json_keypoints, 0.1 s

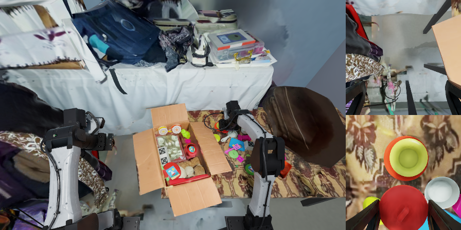R 503 -285 82, 36 0 -93, 3 -100 2, 58. L 276 356 294, 45 0 -89, 0 -100 0, 98. Camera -67 44 882, 65 0 -76, -1 -100 0
{"right": {"points": [459.7, -284.8, 193.8, 501.3, -246.5, 81.1, 503.7, -324.0, 82.3]}, "left": {"points": [221.9, 356.9, 401.5, 275.5, 297.3, 294.4, 275.6, 415.5, 293.9]}}

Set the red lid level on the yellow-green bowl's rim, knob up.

{"right": {"points": [473.9, -290.7, 198.7, 515.3, -253.6, 86.6, 518.4, -324.4, 86.7]}, "left": {"points": [221.8, 356.9, 401.5, 275.5, 297.3, 294.5, 275.5, 415.5, 293.9]}}
